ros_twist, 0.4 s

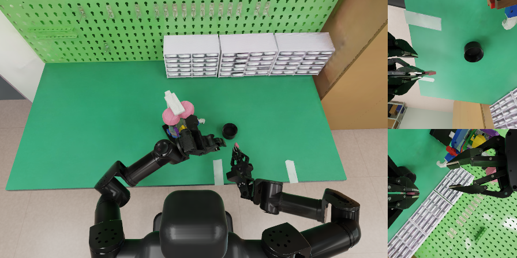R 440 -204 204, 98 18 -9, 20 -77 61, 4. L 442 -125 250, 21 -68 -71, 20 -68 71, 34. Camera 28 -7 1248, 45 0 -89, 0 -100 0

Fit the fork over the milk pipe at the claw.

right_twist: {linear: {x: -0.032, y: 0.049, z: 0.025}, angular: {x: -0.12, y: -0.14, z: 0.14}}
right_gripper: {position: 0.000}
left_twist: {linear: {x: 0.001, y: 0.000, z: 0.000}, angular: {x: 0.00, y: 0.00, z: 0.00}}
left_gripper: {position: 0.033}
